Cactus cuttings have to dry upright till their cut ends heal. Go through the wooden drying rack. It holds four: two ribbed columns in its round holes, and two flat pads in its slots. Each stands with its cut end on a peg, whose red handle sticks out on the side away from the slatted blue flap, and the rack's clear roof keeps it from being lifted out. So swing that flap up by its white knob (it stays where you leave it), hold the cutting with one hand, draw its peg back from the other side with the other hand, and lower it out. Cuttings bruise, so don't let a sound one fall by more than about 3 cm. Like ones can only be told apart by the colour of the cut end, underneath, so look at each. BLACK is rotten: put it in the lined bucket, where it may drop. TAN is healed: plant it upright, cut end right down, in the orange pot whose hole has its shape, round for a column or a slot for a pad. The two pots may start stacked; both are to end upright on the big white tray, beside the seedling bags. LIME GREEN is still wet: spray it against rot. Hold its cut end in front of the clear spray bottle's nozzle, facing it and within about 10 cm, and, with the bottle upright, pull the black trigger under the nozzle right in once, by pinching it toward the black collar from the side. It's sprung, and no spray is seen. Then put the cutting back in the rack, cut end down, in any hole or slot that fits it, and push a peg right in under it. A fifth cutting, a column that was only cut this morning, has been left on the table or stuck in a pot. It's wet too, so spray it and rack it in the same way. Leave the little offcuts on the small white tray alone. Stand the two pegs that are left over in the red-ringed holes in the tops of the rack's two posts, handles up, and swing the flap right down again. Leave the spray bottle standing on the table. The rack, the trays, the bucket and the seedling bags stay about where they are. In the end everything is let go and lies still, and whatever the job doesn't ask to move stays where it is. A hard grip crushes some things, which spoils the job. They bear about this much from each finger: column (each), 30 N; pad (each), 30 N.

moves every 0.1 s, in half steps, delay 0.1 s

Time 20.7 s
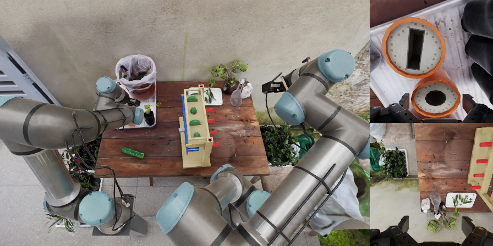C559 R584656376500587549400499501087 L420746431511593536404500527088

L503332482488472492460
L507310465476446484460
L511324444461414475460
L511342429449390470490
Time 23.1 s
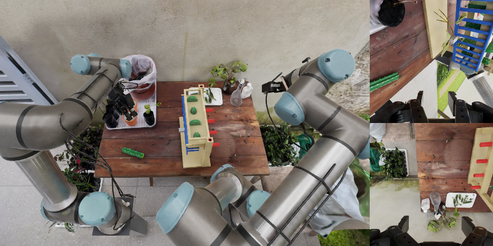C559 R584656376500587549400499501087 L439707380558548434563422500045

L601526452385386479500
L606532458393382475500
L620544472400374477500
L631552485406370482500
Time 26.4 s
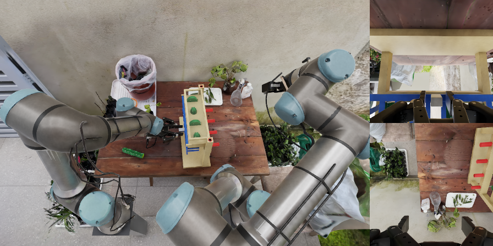C559 R584656376500587549400499501087 L495729376598521506494500600029

L500498500500500500489
L499498498500502500491
L499498498500502500491
L499498498500502500491
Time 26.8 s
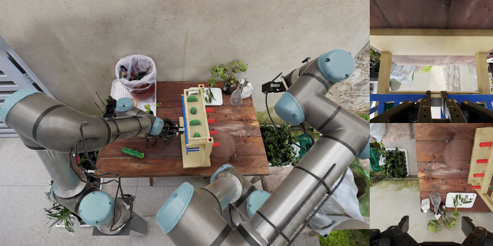C559 R584656376500587549400499501087 L495729376598521506494500600019

hold
hold
hold
hold
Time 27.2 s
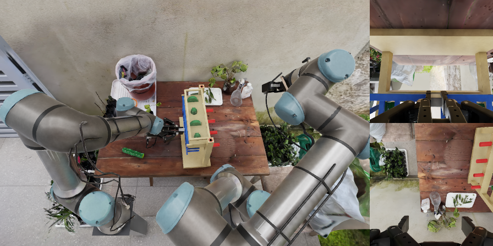C559 R584656376500587549400499501087 L495729376598521505495500600020

hold
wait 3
L488496502
L477492501
L463486500500498503490
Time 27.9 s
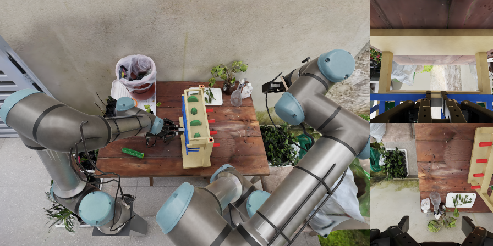C559 R584656376500587549400499501087 L495729376598521505495500600020

L456480498500498506490
L445472497500498506490
L439464496499500508490
L436452496499500508490
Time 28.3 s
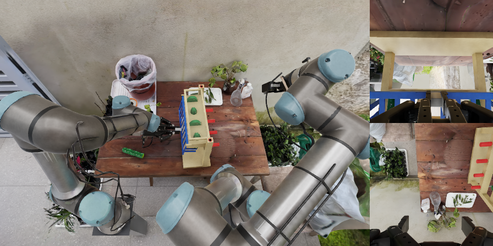C559 R584656376500587549400499501087 L490727376597523506494500600020

L434442496501500510490
L435430494501500510490
L438420495501500510490
L446410495501500510490
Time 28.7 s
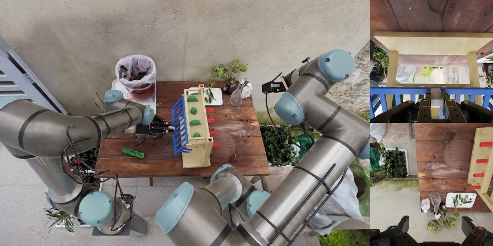C559 R584656376500587549400499501087 L482721376596527506494500600020

L455404496499500511490
L468400496499502511490
L478396495499502511490
L486420496499502508533
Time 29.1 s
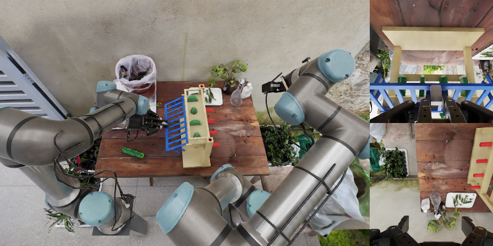C559 R584656376500587549400499501087 L476711376595531506494500600020

L492444496500500506533
L495466497500500503533
L497482497498500501533
L482492497500500500530
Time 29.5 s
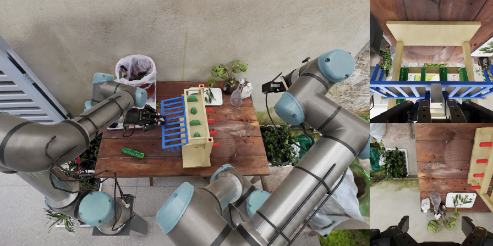C559 R584656376500587549400499501087 L475703375594534505494500600031

L466496497500500500512
L446510495499500496500
L432526494501500492500
L444554495501500483500
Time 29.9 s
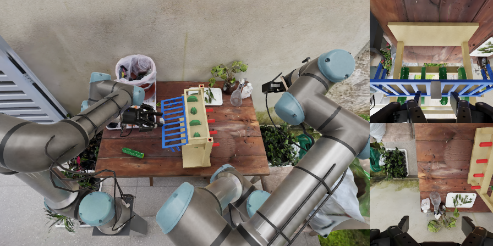C559 R584656376500587549400499501087 L472702375594534505494500600052

L461580494501500476500
L503580497501500476500
L538572499500500479500
L553534498500500484500
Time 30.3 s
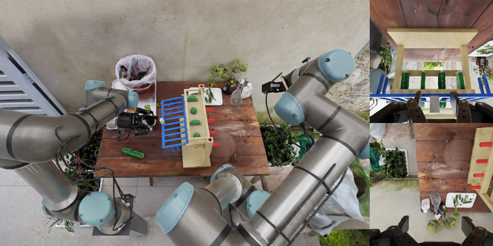C559 R584656376500587549400499501087 L467710375596526506494499600052

L558496498499500490500
R485522492489514509460 L543460498
R467546483480528520460 L527432498
R439586468463552536460 L522410498
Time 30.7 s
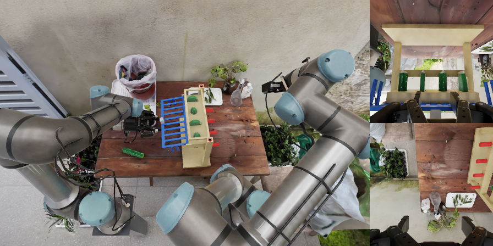C559 R583656376500588548400498502087 L473711375598521506494500600052

R416620456447572549490 L520394499
R400644446435586560460 L533386499
R387658440427596566465 L546382498
R382664437424600569479 L561392501
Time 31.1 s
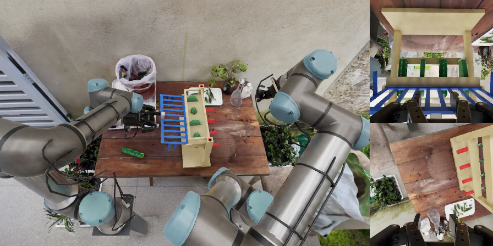C559 R575669372492595532406482530049 L476699376598520506494500600052

R378666435423602570483 L571404501
R377666434421604571486 L574424501
R375666435421604571495 L574438501
R374666436421604571500 L555460501
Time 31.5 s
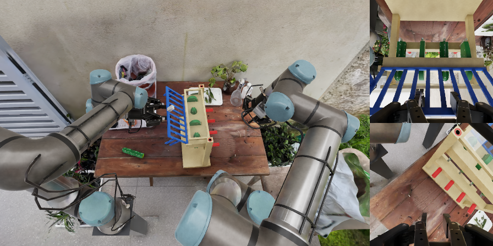C559 R560689364472596509435475572030 L484687376598521506494500600052

R374664436421604571500 L538474499
R393640447432588562500 L500484497
R410614455444574552500 L468488496
R439576470461550535500 L433514491
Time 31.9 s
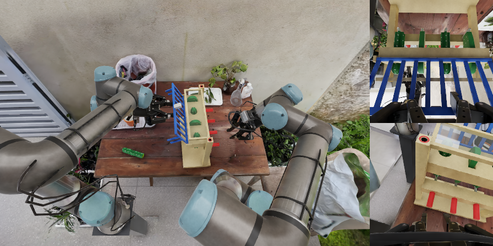C559 R546708357446584497477489597030 L488683376598521506494500600052

R462546482477530522500 L406538490499502496500
R479526491486516512500 L420588489501502492500
R489512496494508505500 L442632486500502487500
R495506497 L477662488500500484500
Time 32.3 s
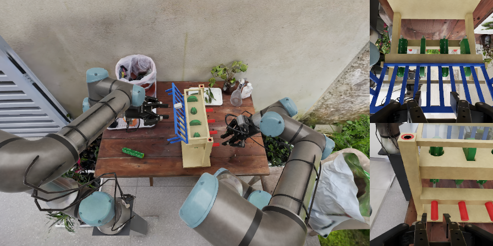C559 R540716354437577497494499600030 L480687376598519506494500600052

R497504500 L504680489500500482500
L539682491501500476500
L565680493500500472500
L570648493501500473500
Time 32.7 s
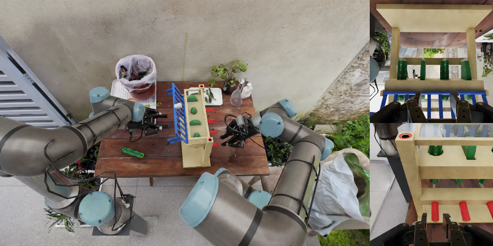C559 R540716354436577497495500600030 L480711375599510506494499600052

L567618493501500476500
L549578493499502483500
L532548494499502490500
L518526493
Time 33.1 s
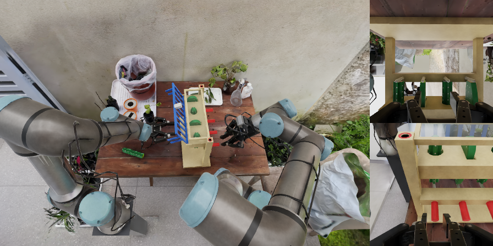C559 R540716354436577497495500600030 L487724375600501506494500600052

L509514495
L505508496
L502506496
L502504496
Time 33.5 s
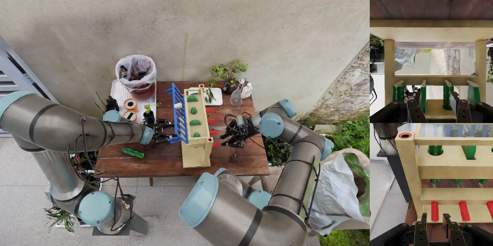C559 R540716354436577497495500600030 L489725375600500506494500600052

hold
hold
hold
hold
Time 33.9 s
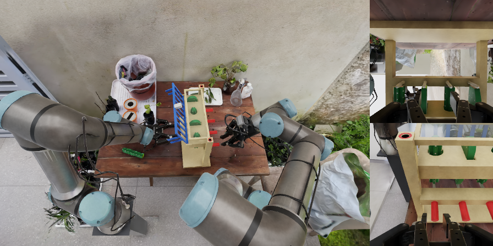C559 R540716354436577497495500600030 L489726374600500505495500600052

hold
R501500502 L505492475500500506494
R502498506498498501500 L513486450499500511494
R502498506 L524474404500500521494
R501500504 L533464368499500530490
L533466368499500530500
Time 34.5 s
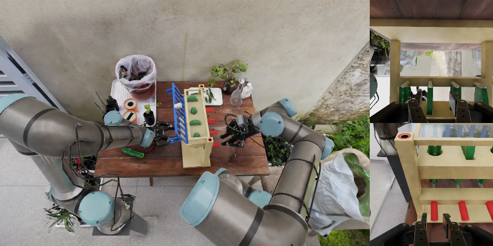C559 R540716354436577496495500600030 L490724369600504506494500600048

L529470379499500527500
L517480415500500518500
L509488445500500513500
L504494471500500506500
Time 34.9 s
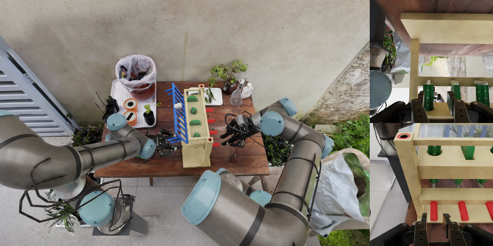C559 R540716355436577496494501600030 L494720355599515505494501600042

L501496486
L500498494
hold
hold
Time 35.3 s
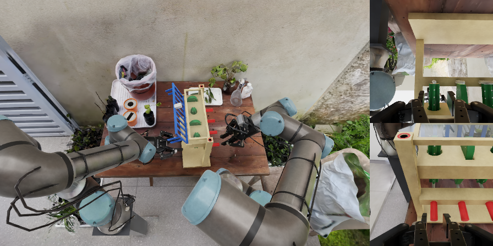C559 R540716355436576496494501600030 L494720352598517505494501600042

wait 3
R482520500 L521500503
R465542498 L541500505
R448562497 L568500506
R435576497 L590500508
R448562497 L603500508
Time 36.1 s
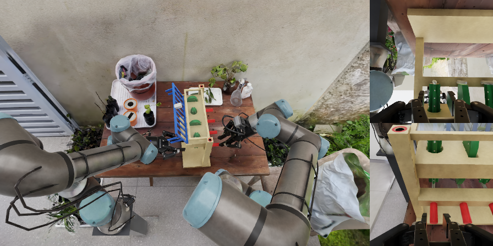C559 R537720355436577496494500600030 L498720352598517505494501600042

R462544498 L607500507
R477524498 L585500505
R489512499 L558500504
R493506498 L533500501501500502485
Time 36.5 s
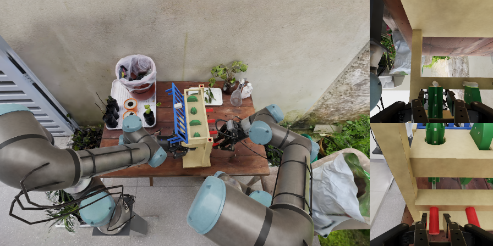C559 R532726355436577496494500600030 L510720353598517505494501600042

R496504498 L517500501501500502485
L508500501501500502485
L506500500
L503500500500500500490
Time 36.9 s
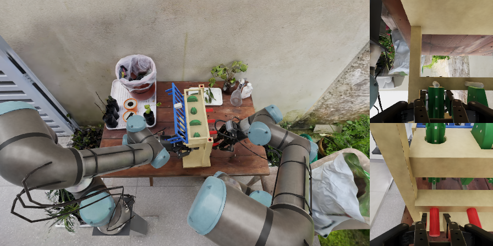C559 R531727354436577496494501600030 L513720353598517506494500600032

hold
hold
hold
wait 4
L497498500
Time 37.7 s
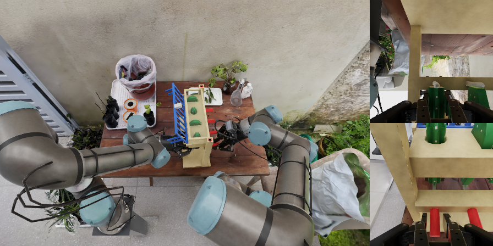C559 R531727354436576496494501600030 L513720353598517505494500600027

L498494501
L500492500
L500494500
L501494502
L501494502
L501496502
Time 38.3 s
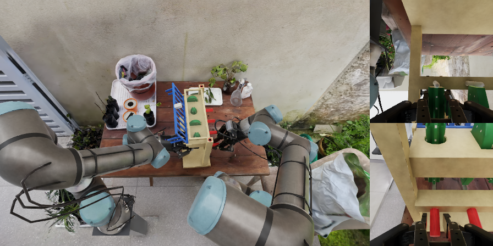C559 R531727354436576496494501600030 L513719353598518505494501600027

L501496502
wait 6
R500500500502500499470
R500500500502500499470
R500500500500500500470
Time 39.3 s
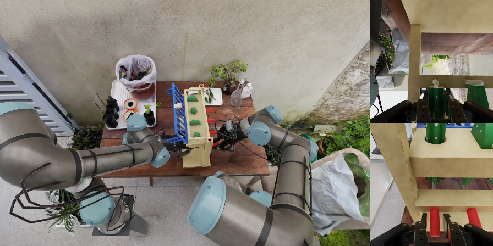C559 R531727354436577496494500600030 L513719353598517505494500600027

hold
R500500500500500500478
R500500500500500500484
R500500500500500500484
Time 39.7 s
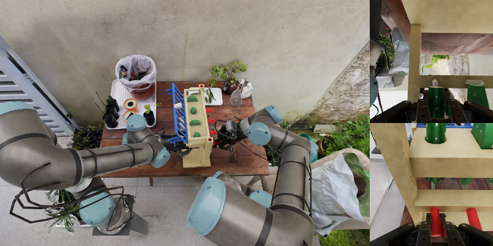C559 R531727354436577496494500600016 L513719353598517505494500600027

R500500500500500500484
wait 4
R510498499
R517498499
R526498499
R528498500498502501490
R530498501500504500490
R528498502
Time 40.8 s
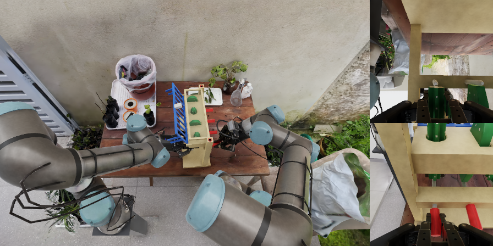C559 R533726354436577496494500600016 L513719353598517505494500600027

R524498504
R521498503
R520498502
R518498503
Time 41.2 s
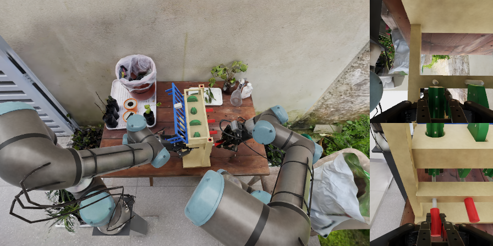C559 R536726354436577497496500600016 L513719353598517505494500600027

R518498503
R515500503
R515500503
R514500501
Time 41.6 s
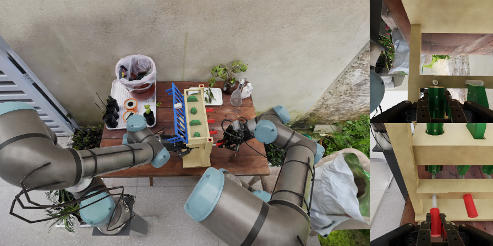C559 R538726355436577497496500600016 L513719353598517505494500600027

R513500503500496500490
R511498501
R511498501500494500490
R511498501
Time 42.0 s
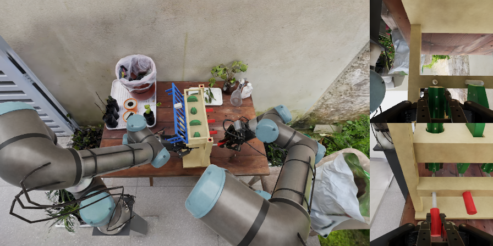C559 R540726355436577497495500600016 L513719353598517505494500600027

R511500501
R511500501499500498490
R510500502500504497490
R510500502499508498490
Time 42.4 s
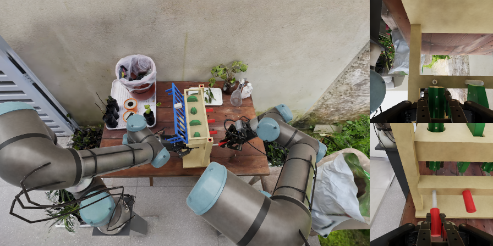C559 R541726355436577496494500600016 L513719353598517505494500600027

R510500502500510500490
R508500504500508500490
R508500504501502502490
R505500503
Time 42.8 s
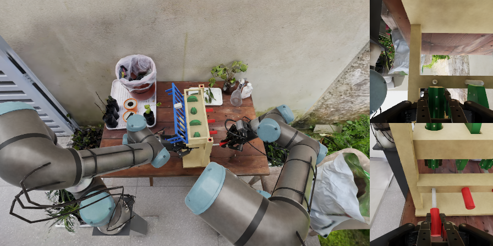C559 R542726355437577497497500600016 L513719353598517505494500600027

R504498502
hold
hold
hold
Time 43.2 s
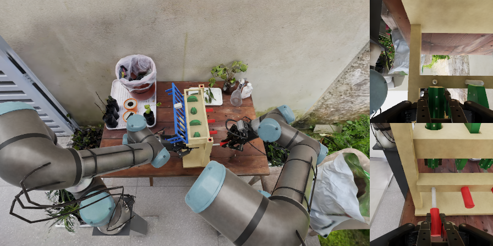C559 R542726355436577498496500600016 L513719353598517505494500600027

hold
hold
hold
hold
R500500500500500500518 L500514500
